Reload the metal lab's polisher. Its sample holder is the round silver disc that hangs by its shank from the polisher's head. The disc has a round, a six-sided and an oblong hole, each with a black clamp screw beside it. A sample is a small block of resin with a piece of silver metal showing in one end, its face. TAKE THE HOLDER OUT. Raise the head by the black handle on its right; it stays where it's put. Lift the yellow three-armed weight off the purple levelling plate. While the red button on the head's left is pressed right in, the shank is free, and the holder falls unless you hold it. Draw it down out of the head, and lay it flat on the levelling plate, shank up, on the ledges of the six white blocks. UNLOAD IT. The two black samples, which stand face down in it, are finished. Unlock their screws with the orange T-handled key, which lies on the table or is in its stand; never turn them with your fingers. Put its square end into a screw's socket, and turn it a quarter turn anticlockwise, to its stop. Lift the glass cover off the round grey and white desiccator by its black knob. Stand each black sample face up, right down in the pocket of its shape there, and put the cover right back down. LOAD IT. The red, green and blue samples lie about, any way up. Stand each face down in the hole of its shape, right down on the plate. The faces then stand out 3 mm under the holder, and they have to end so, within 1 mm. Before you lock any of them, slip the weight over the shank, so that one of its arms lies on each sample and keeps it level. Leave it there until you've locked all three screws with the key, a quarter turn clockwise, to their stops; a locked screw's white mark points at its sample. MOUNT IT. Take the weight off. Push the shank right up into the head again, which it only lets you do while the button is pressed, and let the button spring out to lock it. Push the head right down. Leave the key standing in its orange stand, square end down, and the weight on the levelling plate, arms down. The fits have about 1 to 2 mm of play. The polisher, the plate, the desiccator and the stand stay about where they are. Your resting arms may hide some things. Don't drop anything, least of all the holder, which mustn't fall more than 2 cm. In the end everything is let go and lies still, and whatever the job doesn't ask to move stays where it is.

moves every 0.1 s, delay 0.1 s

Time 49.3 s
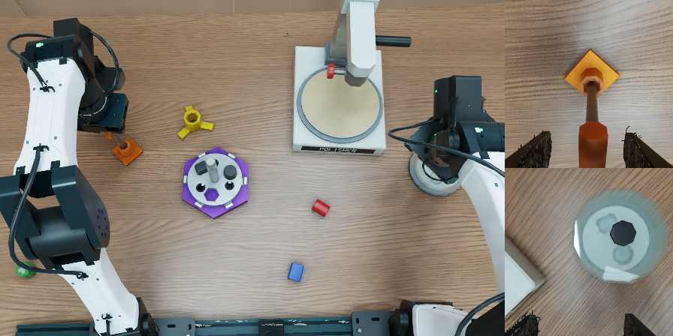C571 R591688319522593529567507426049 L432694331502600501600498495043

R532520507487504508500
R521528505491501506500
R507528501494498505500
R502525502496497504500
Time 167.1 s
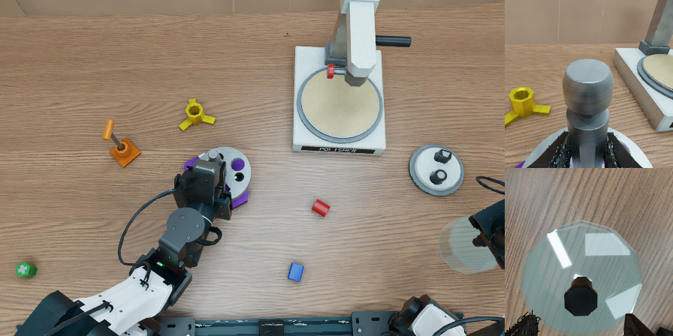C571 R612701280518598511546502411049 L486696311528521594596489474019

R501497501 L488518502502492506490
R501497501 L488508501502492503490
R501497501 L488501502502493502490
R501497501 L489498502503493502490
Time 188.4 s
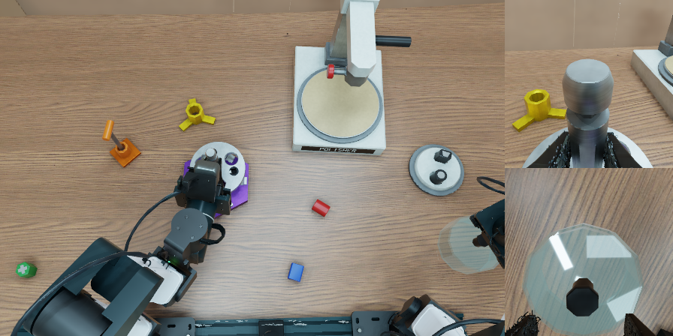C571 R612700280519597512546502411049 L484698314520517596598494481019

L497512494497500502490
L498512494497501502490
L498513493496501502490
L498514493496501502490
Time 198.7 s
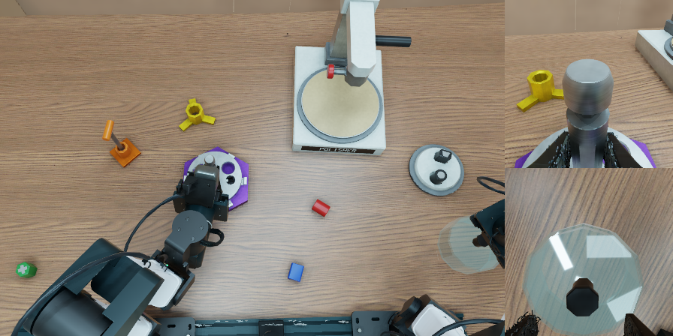C571 R612700280519597512546502411049 L482702312520522595598495481019

L501496501
L501497501
L501497501
L501497501
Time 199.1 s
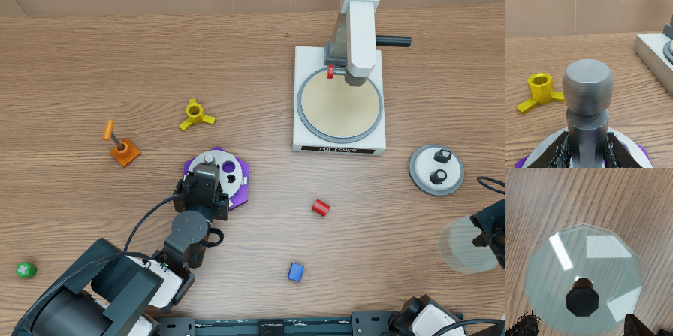C571 R612700280519597512546502411049 L482701312520522596598495481019

L501498501
L501498501
L501498501
L501497501
L501497501
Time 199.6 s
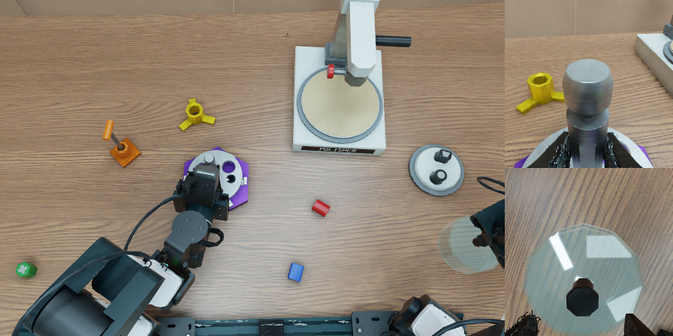C571 R612700280519597512546502411049 L482701312520521596598495481019

L501498500
L501498500
L501498501
L501498501
L501498500
L501498500
L501498501
L501498501
L501498500
L501498501
L501498501
L501498501
L501498500
L501498500
hold
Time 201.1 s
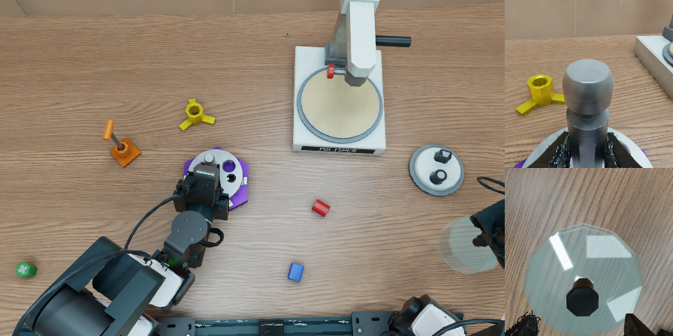C571 R612700280519597512546502411049 L482701313520521596598495481019

hold
hold
hold
hold
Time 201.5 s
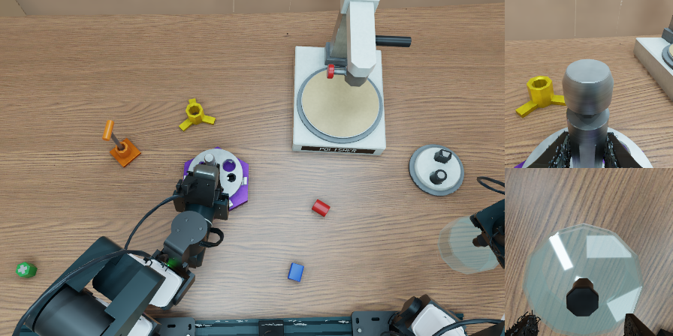C571 R612700280519597512546502411049 L483701313520520596598494481019

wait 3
L499503500499500501490
L499506500498500502490
L499509500497500502490
L499510500497500502490
L499510500497500502490
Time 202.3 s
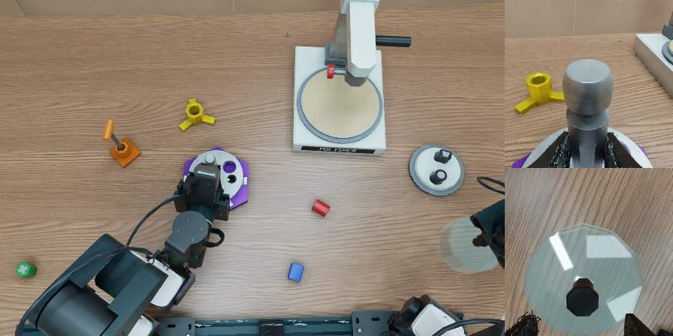C571 R612700280519597512546502411049 L483702312520522595598495481019

L499511499497500502490
L499514499496500503490
L500500500500500500490
L500500500
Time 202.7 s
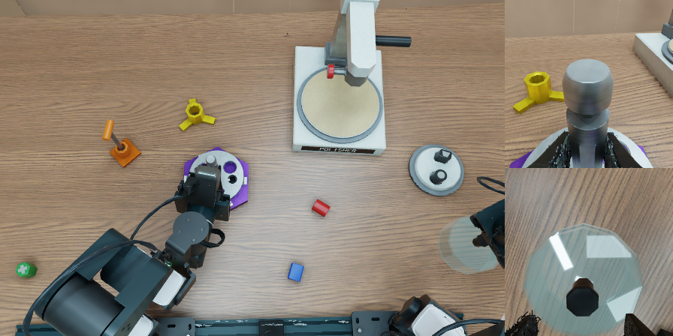C571 R612700280519597512546502411049 L483703312520521596598495480019

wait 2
L500502500
L500504500
L500506499498500501490
L499508499497500502490
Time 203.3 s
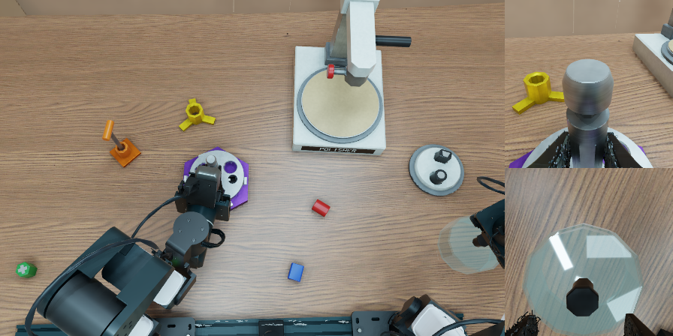C571 R612700280519597512546502411049 L483703312520521596598495480019

L499509499497500502490
L499510499496500502490
L499512499496500503490
L498513499496500503490
L498513499496500503490
L500500500500500500490
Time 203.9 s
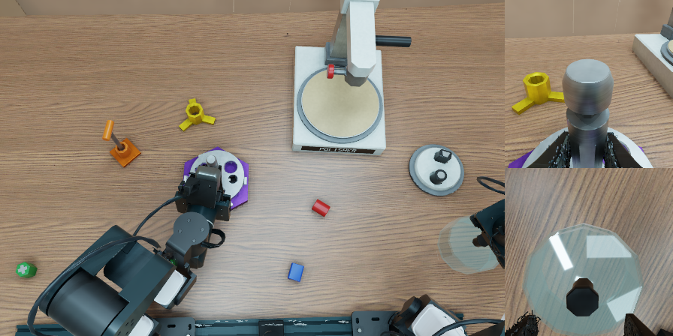C571 R612700280519597512546502411049 L483703312520521596598494480019

hold
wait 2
L503478506506500496490
L507455512512499493490
L506448512512499493490
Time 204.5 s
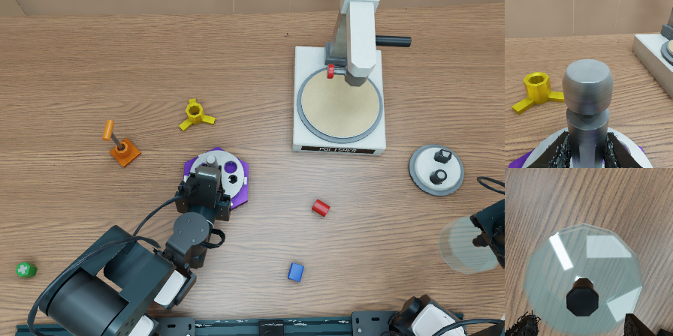C571 R612700280519597512546502411049 L483702312520520596598494480019

L505445511511499493490
L502458507508499495490
L501468505507499496490
L502486506505499497490
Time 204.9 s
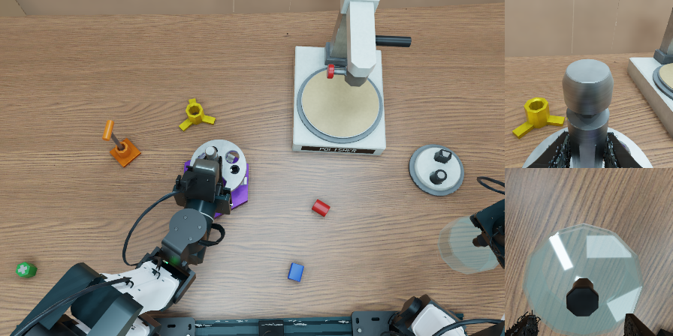C571 R612700280519597512546502411049 L484692314521514597598492480019

L501499506503499498490
L499519501498499502490
L495540494491500506490
L494532493492500505490
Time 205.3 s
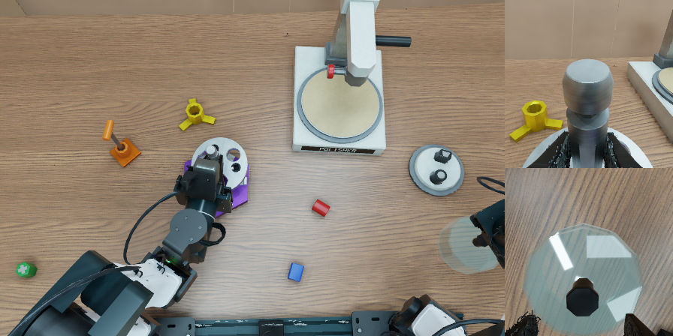C571 R612700280519597512546502411049 L484697314521516597598493480019

L496516496495500503490
hold
L500496502
L500494503
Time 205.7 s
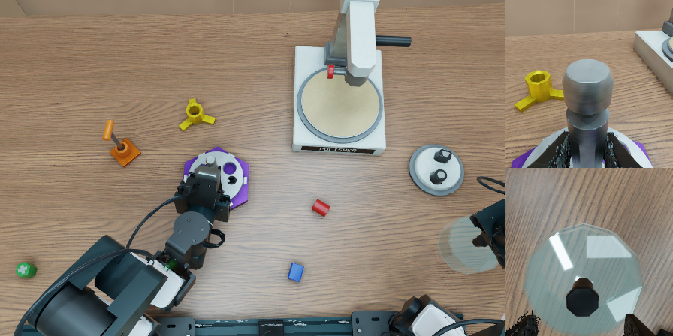C571 R612700280519597512546502411049 L483702312520523595598495481019

L500494503
L501494502
L501494502
L501494502
L501494502
L501494503
L500494503
L500494503
L501494502
L501494502
L501494502
L501494502
L501494502
L500494503
L500494503
L501494502
L501494502
L501494502
L500494503
L500494503
L501497502
L501500501501500500490
L500504500499500501490
L499509499497500502490
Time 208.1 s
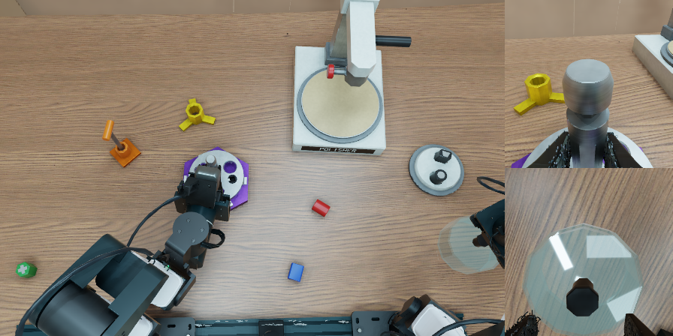C571 R612700280519597512546502411049 L483702312520522596598495481019

L499508499
L499508499
L499510499497500502490
L500500500500500500490
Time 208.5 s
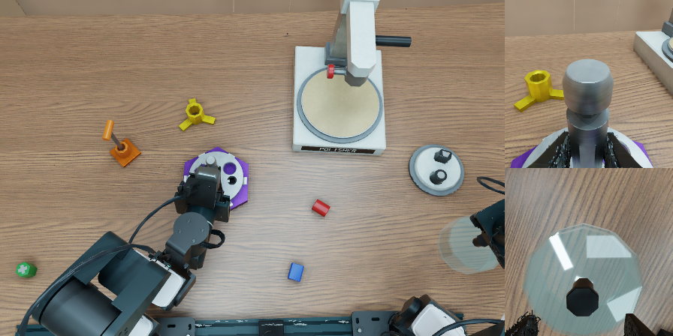C571 R612700280519597512546502411049 L483703312520522595598495481019

L500500500
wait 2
L499504499499500501490
L498506498
L498509496497500502490
L497512496496500502490
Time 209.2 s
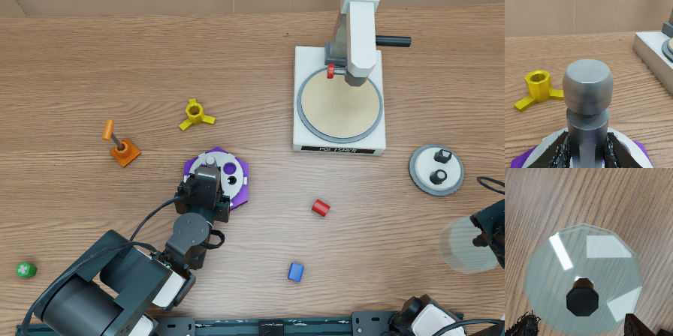C571 R612700280519597512546502411049 L483703312520522595598495481019

L497512495496500503490
L497513495496500503490
L497514495496500503490
L497516495495500503490
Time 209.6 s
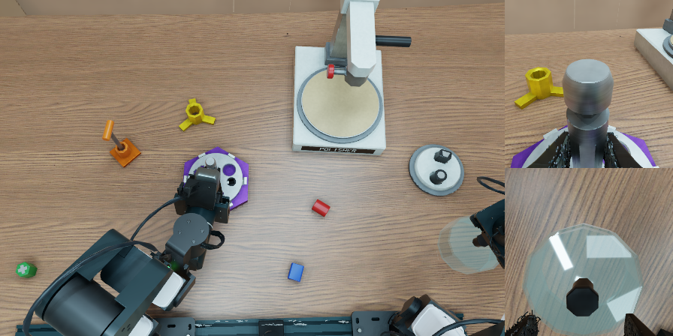C571 R612700280519597512546502411049 L483704311520522595598495481019

L497517495495500504490
L496519494494500504490
L496520494493500504490
L496521494493500504490
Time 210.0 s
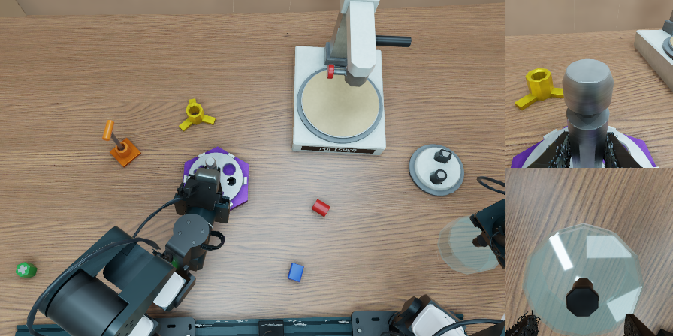C571 R612700280519597512546502411049 L483704312520522596598496481019

L496521494493500504490
L496521494493500504490
L496521494493500504490
L496521494493500504490
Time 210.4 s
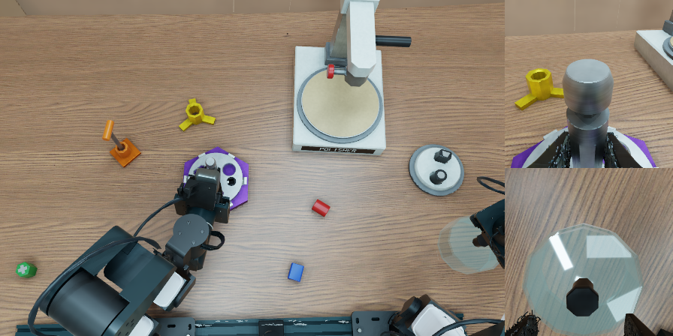C571 R612700280519597512546502411049 L483704312520522596598496481019

L496521494493500504490
L496521494492500504490
L496521494492500504490
L496521494493500504490
R500504500 L497516495495500503490
R500508500 L498512497496500502490
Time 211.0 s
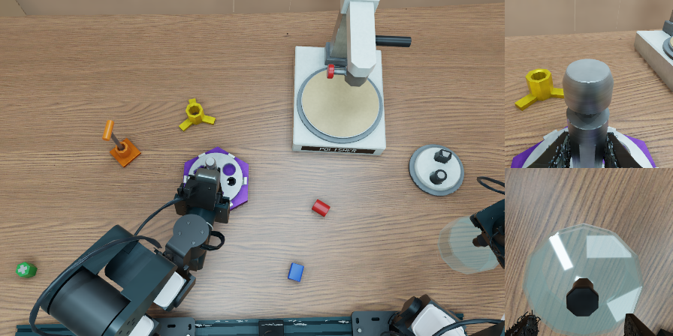C571 R612700280519597512546503411049 L483704312520521596598496481019

R501517500 L499508498497500502490
R500525499 L500504499499500501490
R499527497498500502500 L500504499499500501528
R498526496497500503500 L500505499499500501528
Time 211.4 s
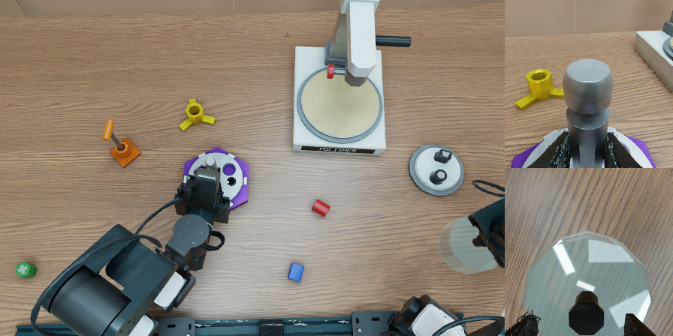C571 R613705281520597514546503411049 L483703312520521596598496481023

R498519496497500503500 L499506499498500501522
R498514497 L499510498497500502500
R498510498 L495502495498498502500
R498508497 L492494492499497502500
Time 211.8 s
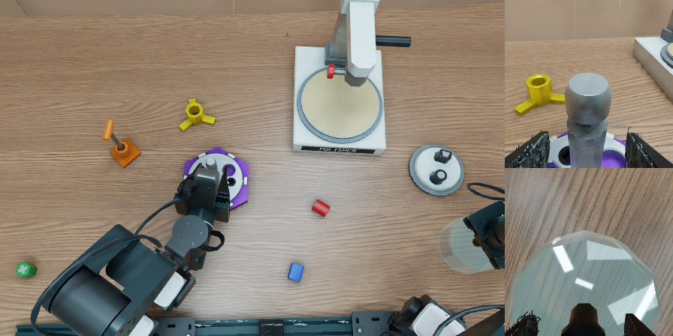C571 R613708281519597513546503411049 L483702312520520596598495481045

R498507497499500501460 L491481486499497501500
R498506497499500501460 L491472482
R498506497499500501472 L494463485
R498506498499500502477 L497459491501500499500
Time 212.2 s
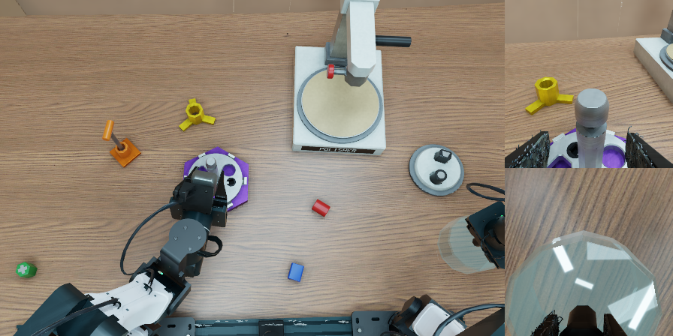C571 R613709281519597513546503411024 L481694306518522596598497482045

R498506498499500502477 L511458506501508500500
R498506498499500501477 L525454518502515501500
R498505498 L544464528499529505509
R498506498 L558474533497540509509
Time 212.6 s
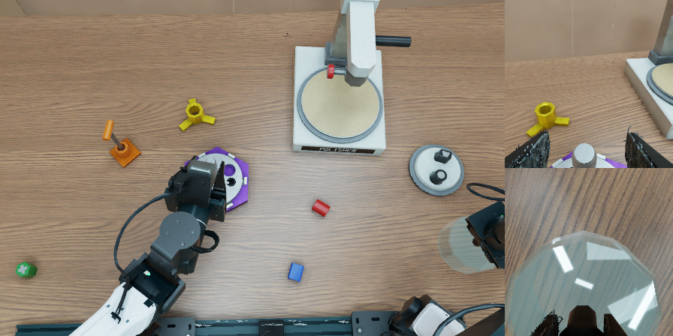C571 R613709281519597513546503411024 L485679311527520594596496474049

R502490502502500499490 L567486531497550511505
R506475506505500496490 L572493524497556512500
R505463510505499496490 L569503513497559512500
R506452516506498495490 L565507505498561510500
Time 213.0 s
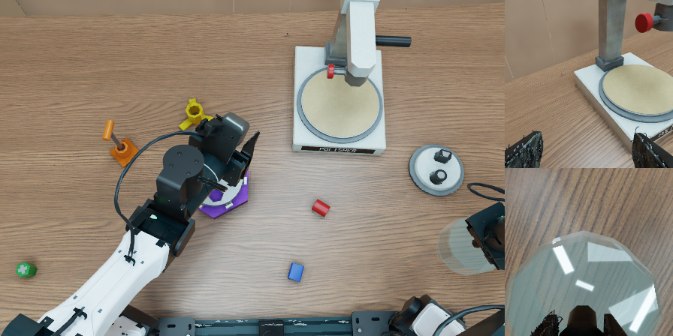C571 R613706280519598512546502411024 L502675325562530572575503434054

R504450532506492495490 L556516495499561509500
R500452545505487496490 L549521488500561507500
R495461563504480497490 L540530479502561505500
R490471573502475499490 L533534475504560502500
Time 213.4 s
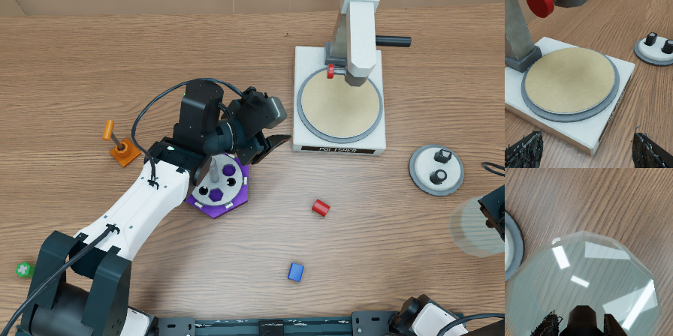C571 R613691292520596518556504417024 L516684326586546523527498404054

R482483577500470499490 L524541470506559500500
R477490577500466499490 L519546470508558496500
R476502564500469499490 L516551469512554492500
R479510552501473499490 L516556468513551490500
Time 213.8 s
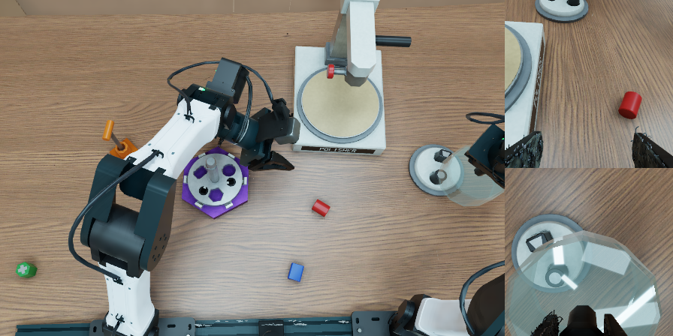C571 R607690316513597521580503440024 L520701317579553469474484405054

R486518534501481499490 L518550469512540489500
R491521522501488500490 L518544474511529489500
R494522510500493501490 L514529480507517492500
R494527500497496502490 L511518485503509495500
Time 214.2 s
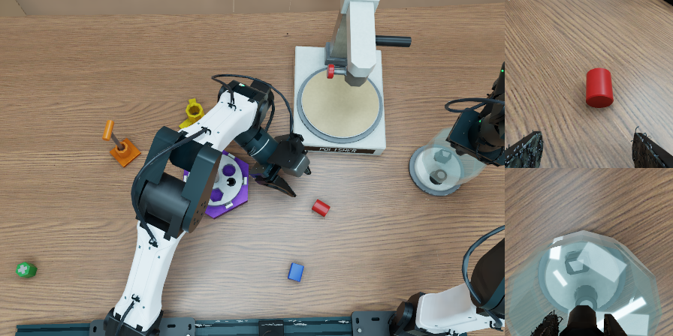C571 R604696324511596524588503452024 L526715309568552447441495419054

R493522497496497502490 L506511492500504496500
R494512499498498501490 L502509492496501498500
R495504502 L499509493495500499500
R496502503 L499509492494500500500
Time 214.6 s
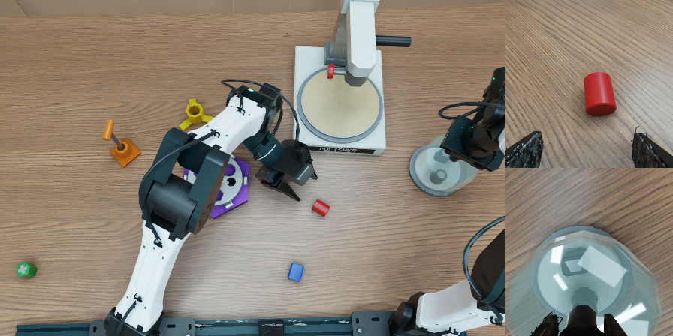C571 R604701322509597521588502453024 L528716309567552448438501421054

R496502503 L498509491494500500500
R496502502 L498509492494500500500
R496502502 L498509491493500500500
R496502502 L498508491493500500500
R496502503 L499509492494500500500
R496502503 L499509492494500500500
R496502502 L499509492494500500500
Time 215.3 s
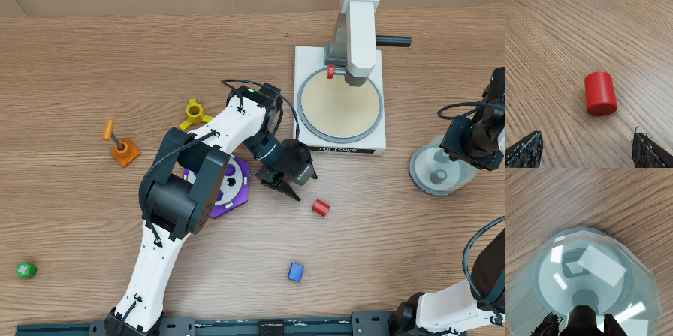C571 R603701323509597521588502453024 L528716309567552448438501421054

R496502501 L498509492494500500500
R497502501 L498508492494500500500
R497501501 L498509492494500500500
R497501502 L499509492494500500500
R497501502 L498509492494500500500
R497501502 L498509492494500500500
R497501502 L498509492494500500500
R497501502 L498508492494500500500
R497501501 L498508492494500500500
R498501501 L499509492494500500500
L499509492494500500500
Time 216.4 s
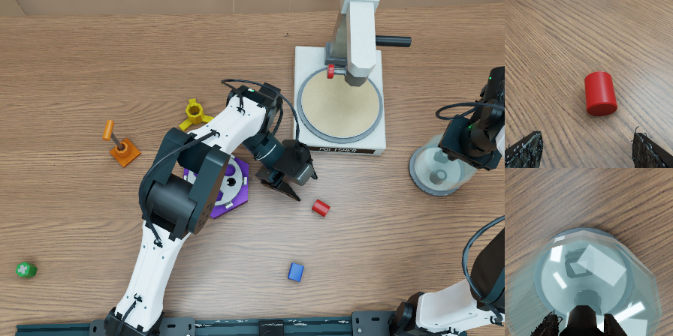C571 R603701323509597521589502454024 L528716309567552448438501421054

L498509492494500500500
L498508492494500500500
L498508492494500500500
R500503500 L499509492494500500500
R500506500 L499509492494500500500
R499508499 L498509492494500500500
R499510498 L498508492494500500500
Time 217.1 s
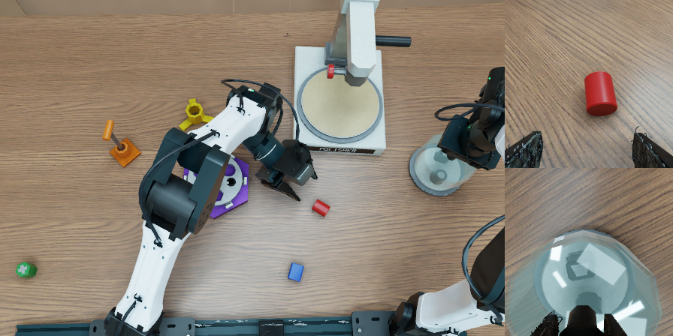C571 R603702323509597522589502454024 L528716309567552448438501421054

R499510498 L498508492494500500500
R500509498 L498509492494500500500
R500509498 L499509492494500500500
R500509499500500500490 L499509492494500500500
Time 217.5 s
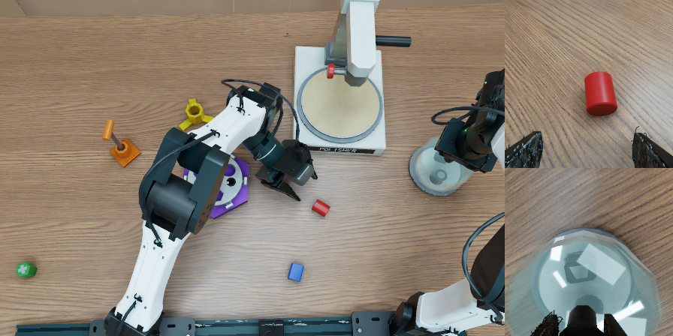C571 R603705323509597522589502454024 L528716309567552448438501421054

R500509498 L498509492494500500500
R500509498500500500490 L498509492494500500500
R500506498 L498508492494500500500
R500500500 L498509492494500500500
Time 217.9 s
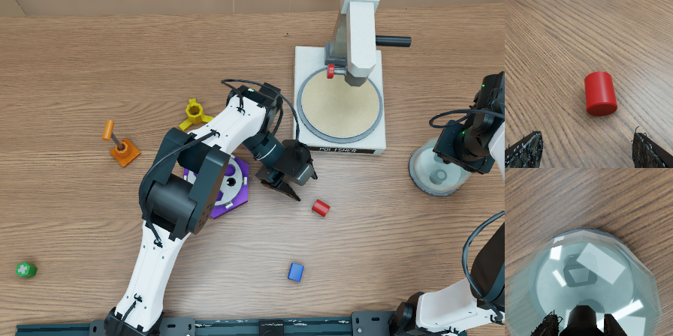C571 R603706323509597523589502454024 L528716309567552448438501421054

L498508492494500500500
L498509492494500500500
L498509492494500500500
R500500501500500500521 L500509490494498500500
R500500501500500500521 L502509488495496500500
R500500501500500500517 L504509483493494500500
L507502480492492500500
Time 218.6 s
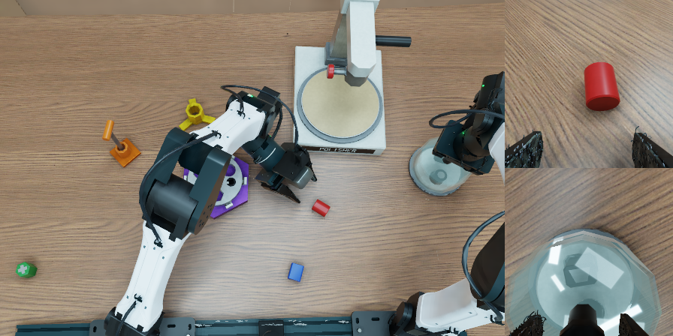C571 R602706323509597523589502454043 L529721308569553450440502420054

R501485503503500499500 L510495481492493500500
R501471506506500498500 L511495480491494500500
R500461503506500498500 L509498482490496500500
R498454499506500498500 L507499484491497500500
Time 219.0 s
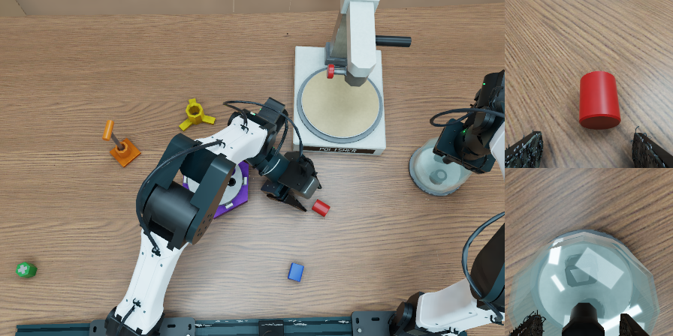C571 R602703323510597523589502455043 L533722304572552454444503417054

R498468495502500499500 L505499486492498500500
R497486493499500501500 L505500486493499501500
R498496494 L503501486494500501500
R499496496 L501501488495500501500
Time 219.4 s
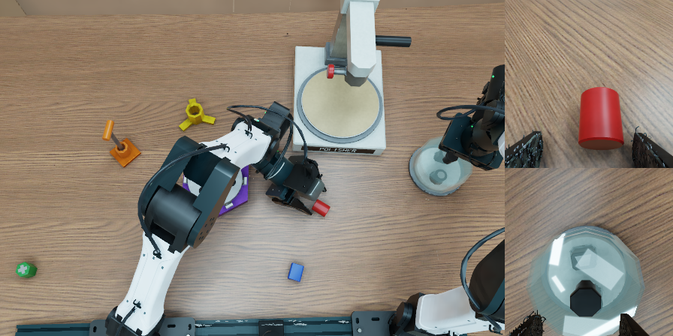C571 R601697322509597523589502455043 L535722303572551453446501416054

R500496498 L499501489495500501500
R500496497 L498501490496500501500
R500496497 L498501490496501500500
R500496498 L498501490496501500500
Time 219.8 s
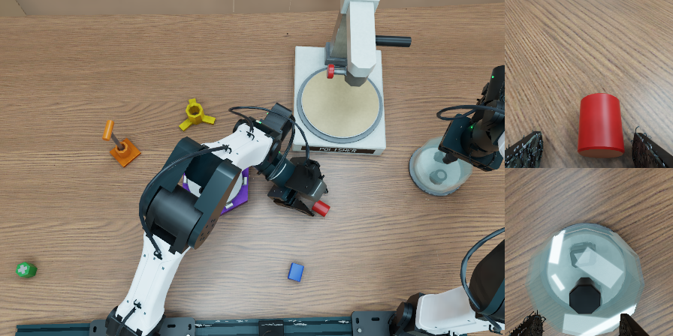C571 R601697322509597523589502455043 L535722303573550453446500416054

R500496498 L498501490496501500500
R500495498 L498501490496501500500
R500496497 L498501490496501500500
R500496498 L498501490496501500500
R500496498 L498501490496501500500
R500495498 L498501492497501500500
R500496498 L498500495
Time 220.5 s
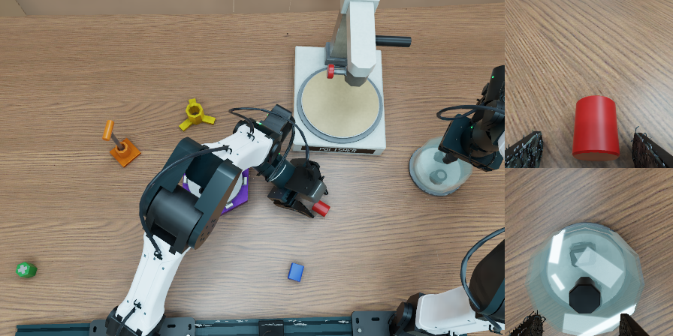C571 R601697322509597523589502455043 L535723301573549452446498416054

R500495498 L498500497
R500495498 L498500497
R500496498 L498500497
R500496498 L499500498
R500495498 L499500498
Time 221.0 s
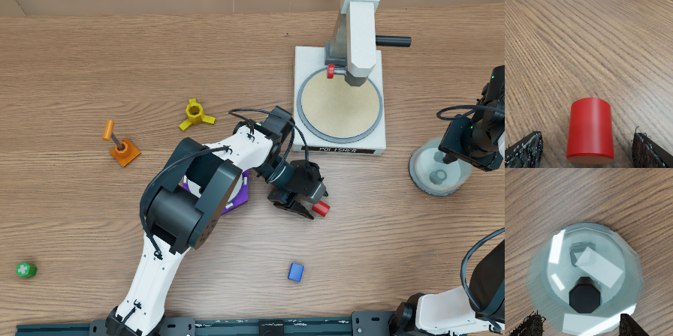C571 R601697322509597523589502455043 L535723301573549452446498416054

R500495498 L499500498
R500495498 L499500498
R500495498 L499500498
R500495498 L499500498
R501495499
R501495501
R501495501
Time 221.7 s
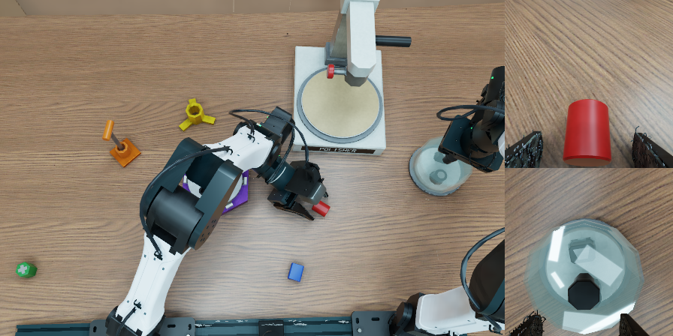C571 R601697321509597522589502455043 L535723300573549451446498416054

R501495501
R501496501
R501496500 L499500501500500501460
R501496500 L499500501500500501460
R501496500 L500500503501499500466
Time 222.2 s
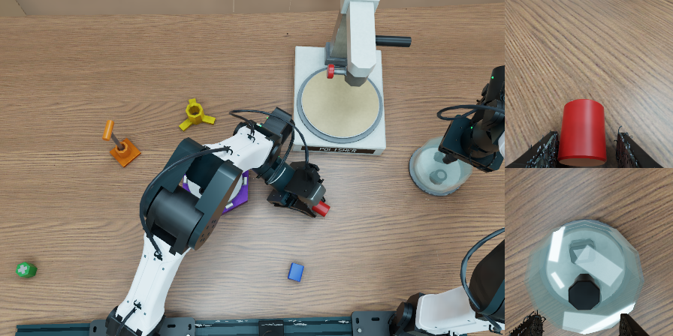C571 R601697321509597522589502455043 L535723300572549451445497416025

R501496500 L501500503501499500476
R501496500 L500500502500499500476
R501496500 L500500503500499500476
R501496500 L500500503
R501497501 L500500503
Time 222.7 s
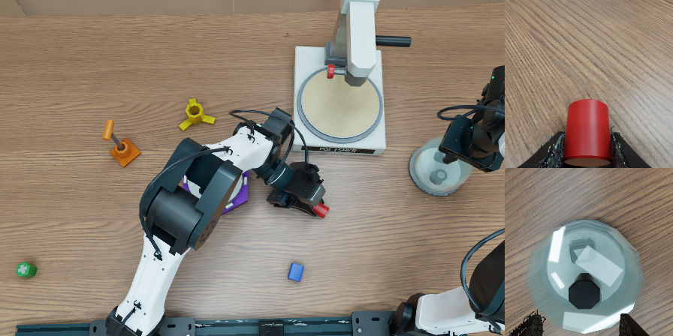C571 R601697321509597523589502455043 L535723300572549451445497416025

L500500503
L500500502
L500500502
L500500502
L503492505501499500490
L505484509502499499490
L503473510503499500490
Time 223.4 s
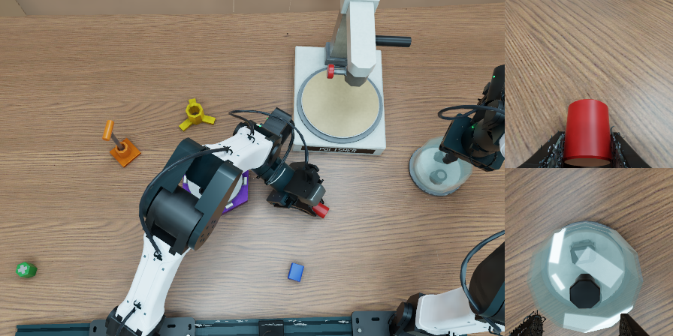C571 R601696321509597523589502455043 L535723300572549451445497416025

L503462512504499501490
L497456520508496508490
L492457527511494514490
L480468534514490526490
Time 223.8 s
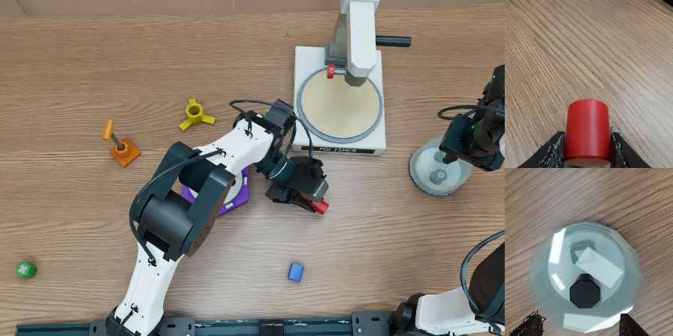C571 R601696321509597523589502455043 L533713301567558453447493416025

L472478538515488534490
L462486539517485541490
L457489539518484544490
L451488536519484545490
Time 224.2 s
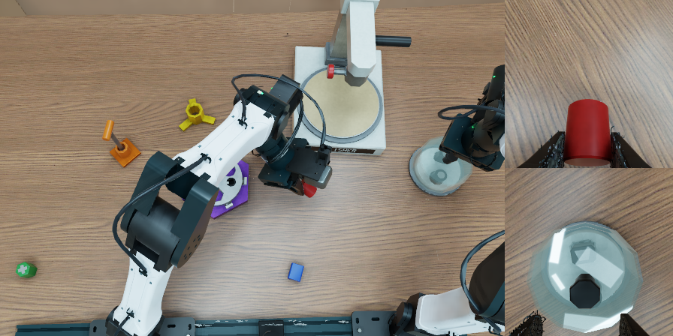C571 R601696321509597523589502455043 L522706309541585467460485410025

L449486535521484545490
L449486530521485544490
L449485528521486543490
L453486524519487538490
